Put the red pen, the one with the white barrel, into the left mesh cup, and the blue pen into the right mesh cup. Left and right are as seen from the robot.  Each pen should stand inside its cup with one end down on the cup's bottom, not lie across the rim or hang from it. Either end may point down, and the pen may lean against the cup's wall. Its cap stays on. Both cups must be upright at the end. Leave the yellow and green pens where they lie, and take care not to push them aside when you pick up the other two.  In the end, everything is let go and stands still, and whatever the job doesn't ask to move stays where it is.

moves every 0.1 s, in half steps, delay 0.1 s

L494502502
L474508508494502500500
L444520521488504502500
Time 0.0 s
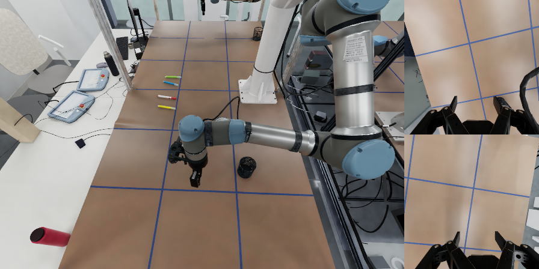C555 R495693737501600507490493599087 L493687329509600495525502597088

L405534539480506504500
L365548566474508508500
L330566601468510514500
L298582645466512523500
L338568626474510520500
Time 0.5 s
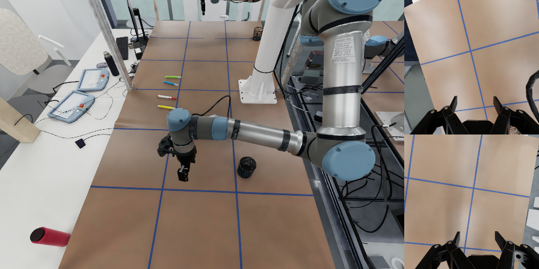C555 R495693737501600507490493599087 L475694338504598483529515595088

L325580669476510526500
L317592719481512534500
L355576684486510528500
L346592744491510536500
L391568690496508528500
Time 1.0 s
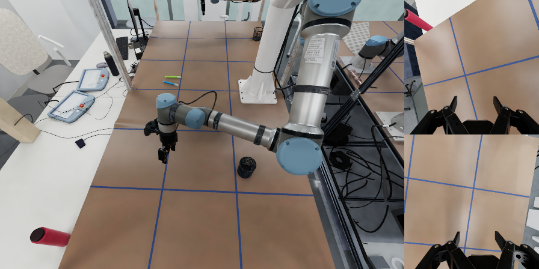C555 R495693737501600507490493599087 L450706364489595472530530590088

L384584754503508534500
L417564699504506526500
L414582773511506534500
L439562715510504528500
L444578789519504534500
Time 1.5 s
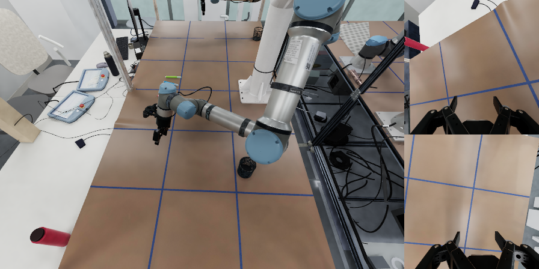C555 R495693737501600507490493599087 L435718399473593474528534590088

L463558727514504526500
L477570796524504532500
L488552730520502524500
L504560794530502528500
L509544726524500522500
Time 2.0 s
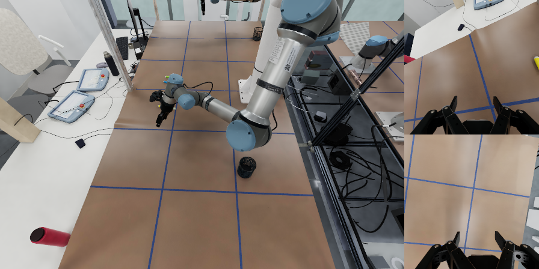C555 R495693737501600507490493599087 L430727437459590483525529592088

L528548780532500524500
L527534714526500518500
L546534753534498519500
L562532771538496517500
L555524719532496514500
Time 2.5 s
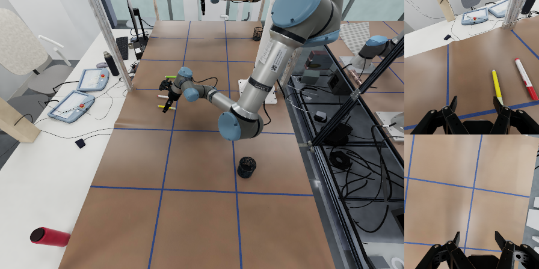C555 R495693737501600507490493599087 L434733474450586497522517596088

L563520719534496513500
L563514691530496510500
L554510655526498508500
L540506609518498506500
L525502568512498504500
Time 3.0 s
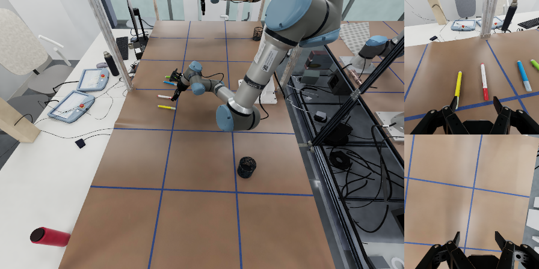C555 R495693737501600507490493599087 L443736503445583509520503598088

L513500536506500502500
L506500518
L502500510
L502500506
L502500504
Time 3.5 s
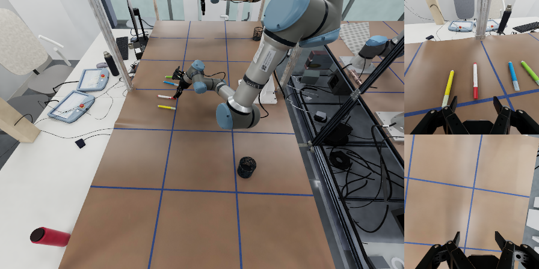C555 R495693737501600507490493599087 L444736507444582511520500598088

L502500504
hold
hold
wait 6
L490506502500500500460
L482514504500500500460
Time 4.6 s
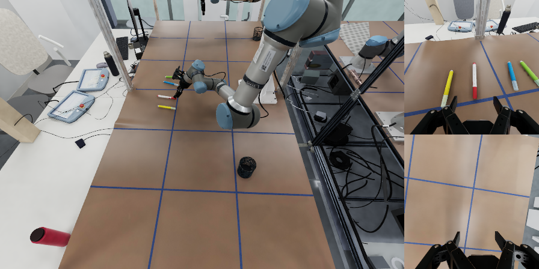C555 R495693737501600507490493599087 L444736508444582511520500598088

L476520506500500500460
L470526506
L468530506500500500462
L470532506500500500476
L474536506500500500488
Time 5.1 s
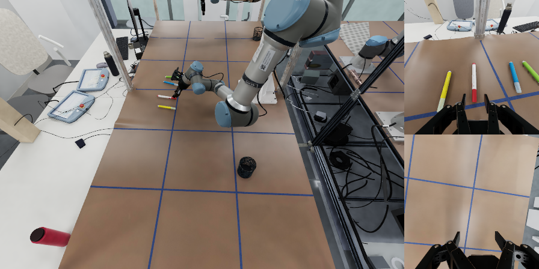C555 R495693737501600507490493599087 L441740509444582511520500598047

L478536504500500500489
L482530502
L486526500
L490526500
L494520500
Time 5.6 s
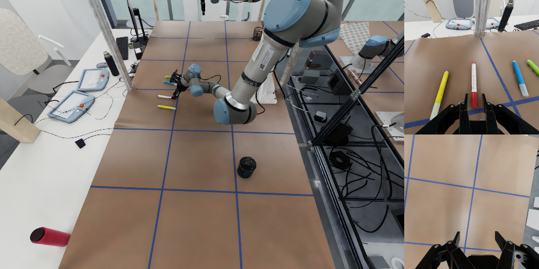C555 R495693737501600507490493599087 L439745510444582511520500598036

L496518500
L498512500500500500464
L500508500500500500464
L500506500500500500464
hold
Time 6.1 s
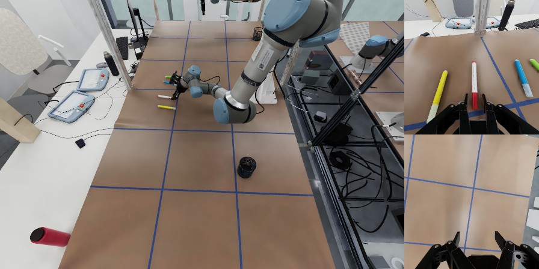C555 R495693737501600507490493599087 L438747509444582511520500598023

L500502500500500500477
L500500500500500500485
L500494500500500500485
L500486498500500500485
L500474498
L500464498
L500458496
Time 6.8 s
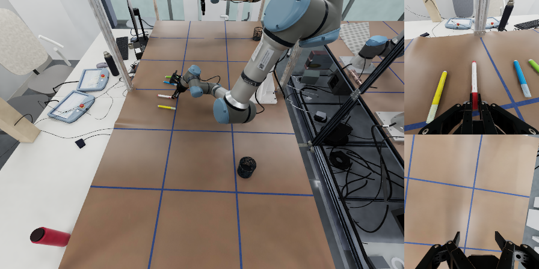C555 R495693737501600507490493599087 L438746510444582512521500598015

L496452494
L498462494
L498474494
L498484494
L496492494
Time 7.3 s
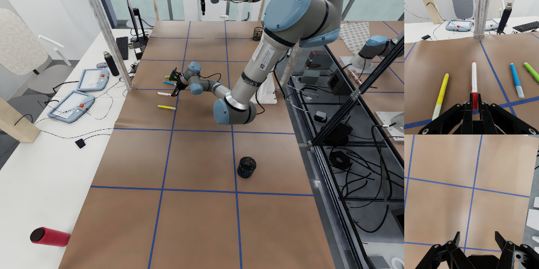C555 R495693737501600507490493599087 L438740510444582512521500598015

L496494494
L496496494
L498496494
L498498494
L498498494
L498498494
L498498494
L498498494
L498498496
L496498496
hold
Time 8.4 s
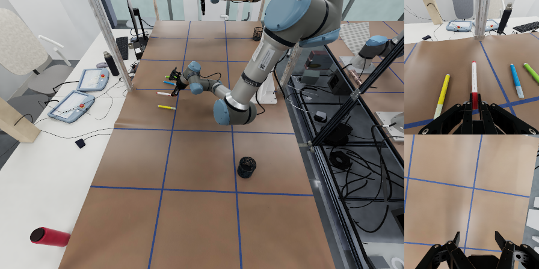C555 R495693737501600507490493599087 L438740510444582512520500598015

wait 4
L502500492498500498490
L508496472494502494490
L517488438488506490490
L530476398480508482490
L548462355472512474490
L569446317468514468490
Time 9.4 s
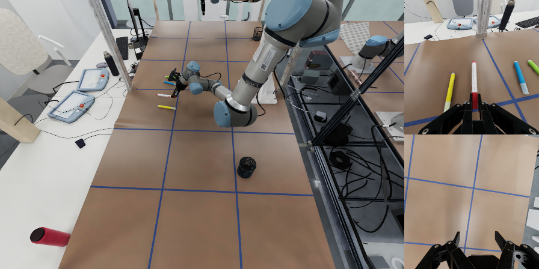C555 R495693737501600507490493599087 L440738501448585508523505597015

L595428285463516461490
L622408262463516455490
L603422312471512462490
L625408304473512458490
L647392300477512456490
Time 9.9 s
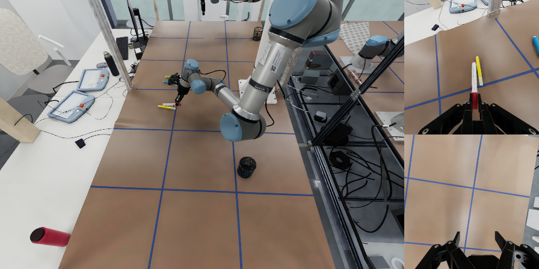C555 R495693737501600507490493599087 L454727470467594495532517593015

L622410342481510464490
L647392332483508460490
L669378329487508456490
L640400366489506466490
L660386364493506462490
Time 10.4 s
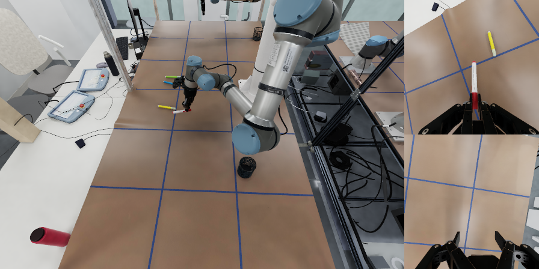C555 R495693737501600507490493599087 L476711444487598487541517590014

L670380371495504462490
L680374375497502460490
L678376387499502462490
L659390408502500468490
L623416434502500476490
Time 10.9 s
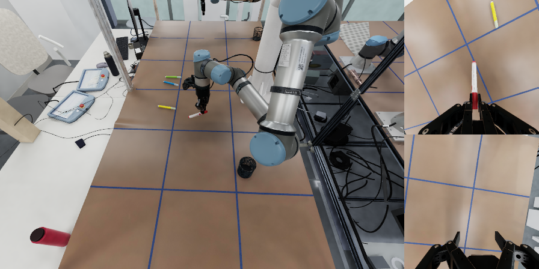C555 R495693737501600507490493599087 L501694425506599485545511589014

L581444459502500486490
L548466477502500492490
L524482490
L512492496
L506496498
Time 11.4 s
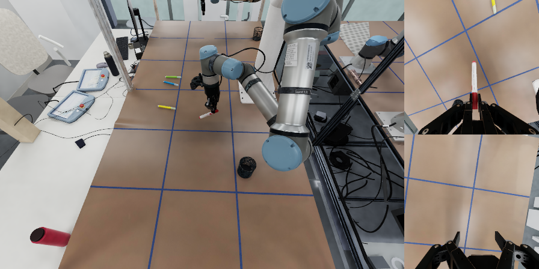C555 R495693737501600507490493599087 L511687420512598486545507589014

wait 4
L512506482496502496490
L541520431490506488490
L586536359482512474490
L639544286473516458490
L623536312477514464490
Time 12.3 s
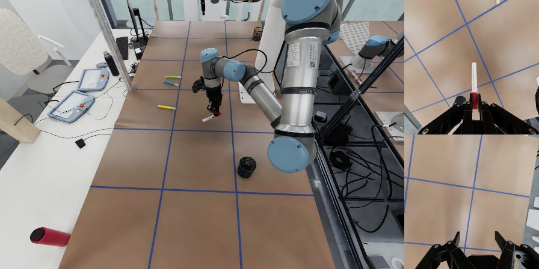C555 R495693737501600507490493599087 L517690409518596481549508587014

L661526274475516454490
L623514332483512464490
L659500304481514456490
L681484291481514450490
L649482334485510458490
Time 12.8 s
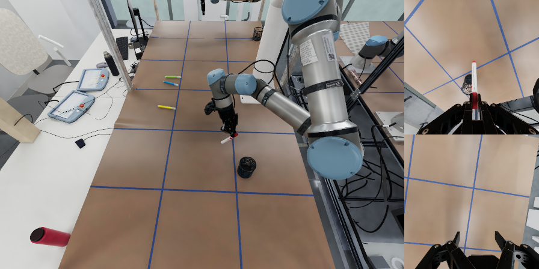C555 R495693737501600507490493599087 L539693379536588468557507582014

L650472340487508458490
L620472378489506466490
L585478415494504476490
L555486447496502486490
L530492472498502492490
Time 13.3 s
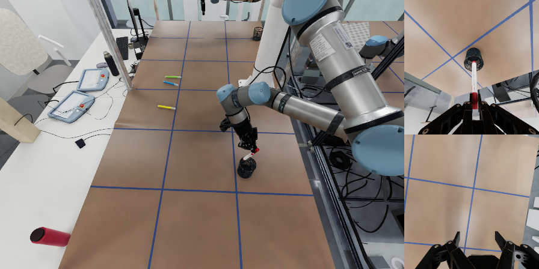C555 R495693737501600507490493599087 L558689359550578462560501580014

L514496486
L506500494
hold
hold
hold
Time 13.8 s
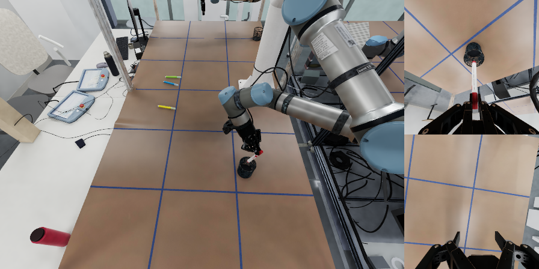C555 R495693737501600507490493599087 L559689357551577461561500579014

hold
L498516500
L490558502
L486610504
L488656508
L492674510
L500654508
L502610506
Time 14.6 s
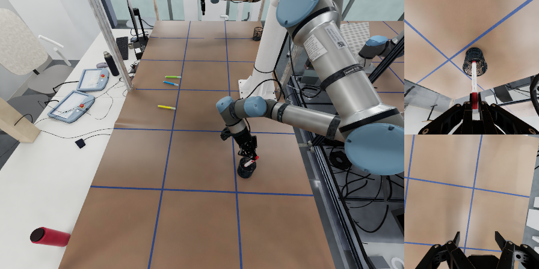C555 R495693737501600507490493599087 L558707358551577461561500579014

L504568504
L502536504
L500518502
L500510502
L498506502
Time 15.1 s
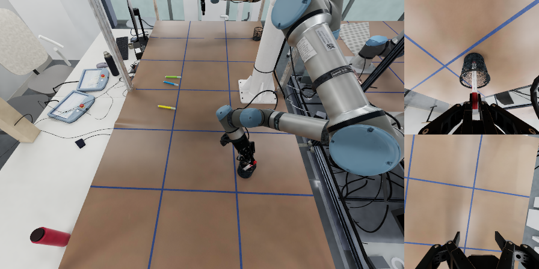C555 R495693737501600507490493599087 L559716358551576461561500579014

L498504502
L498502502
hold
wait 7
L500498500500500500526
L500498500500500500526
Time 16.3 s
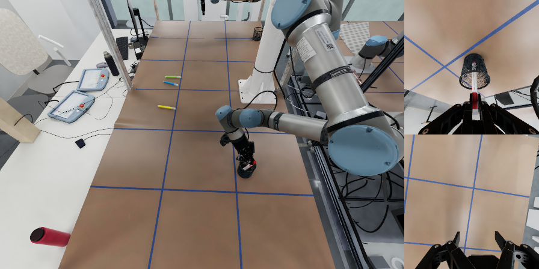C555 R495693737501600507490493599087 L558716358551577461561500579014

L500498500500500500526
L500498500500500500526
L496490504500500500537
L492482508500500500523
L486472512500500500520
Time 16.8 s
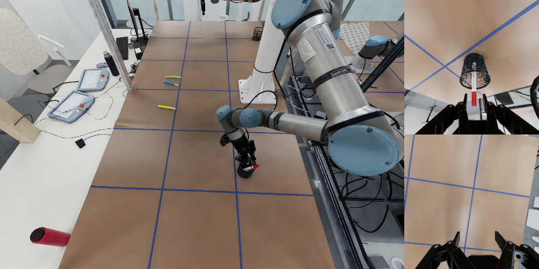C555 R495693737501600507490493599087 L558715358551576461560500580040

L482466514500500500519
L480464516500500500507
L480462516
L480460516
L480460516
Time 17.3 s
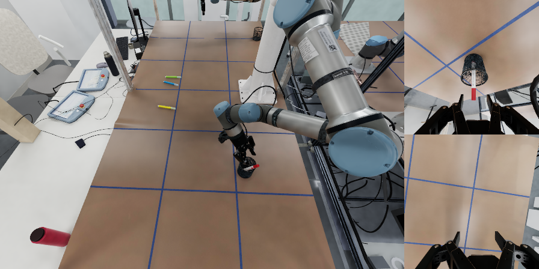C555 R495693737501600507490493599087 L556710360552576461560500580060

L480460516
L480460514
L484470512
L488480508
L492488504
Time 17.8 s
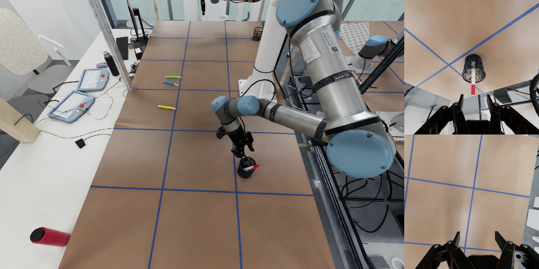C555 R495693737501600507490493599087 L553705362552576461560500580060

L496494502
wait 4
R496502498
R480506492504502500500
R458514483508504500500
R428524469514506500500
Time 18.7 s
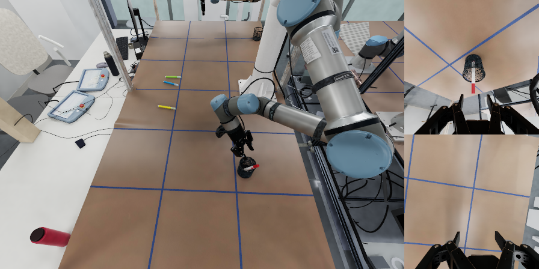C555 R494694736502600508490493599087 L552704363551576461560500580060

R397534450520508502500
R367546428526510504500
R342558398530512506500
R320570365532514512500
R305580325534514517500
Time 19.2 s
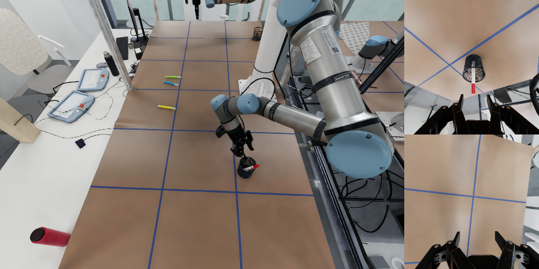C555 R476700727501598520496480598087 L552704363551576461560500580060

R348564352526510516500
R345572318524510522500
R345580280522510526500
R377564316516508522500
R372574268514510528500
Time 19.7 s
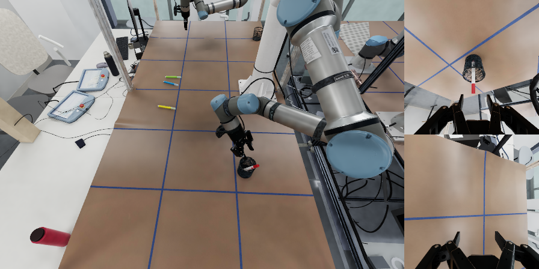C555 R451711700493594534504467594087 L552704363551576461560500580060

R409556323510508522500
R404568269508508530500
R408578213505510536500
R428564257502508530500
R436570205497508536500
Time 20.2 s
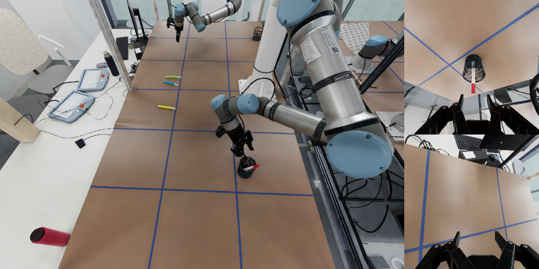C555 R436721666481590539514463592087 L552704363551576461560500580060

R459550277496506526500
R470556226492506532500
R481540290492506524500
R494546234488506530500
R499534294490506524500
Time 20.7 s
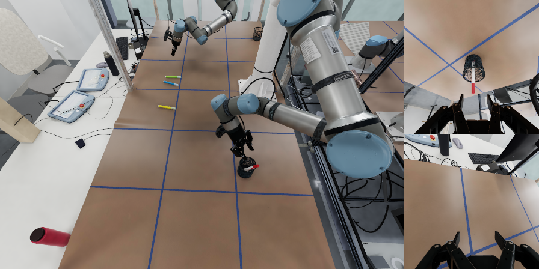C555 R430729630469587537522468592087 L552704363551576461560500580060

R512538240484508528500
R513528300488506522500
R528530254482506526500
R546528223478508528500
R541520273480506522500
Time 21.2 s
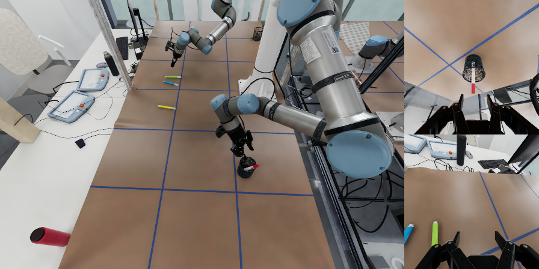C555 R432735595459585533529478593087 L552704363551576461560500580060

R554516257476508524500
R562510263476508522500
R566508269474508522500
R565504295476506518500
R554500341482506514500
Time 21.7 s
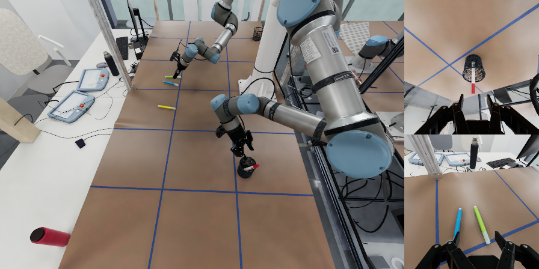C555 R440737563450583525534492594087 L552704363551576461560500580060

R536498395488504508500
R523498438492502504500
R511498466
R506500482
R504500490
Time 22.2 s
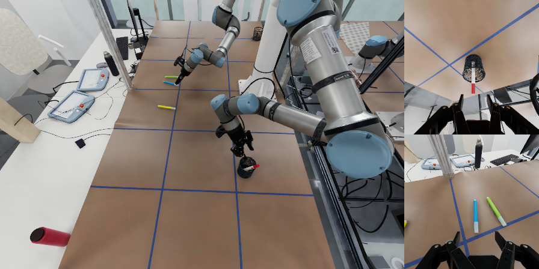C555 R445737547447582521536500593087 L552704363551576461560500580060

R502500494
R502500494
R500498496
R500498496
R500498496
R500498496
R500498496
R500500496
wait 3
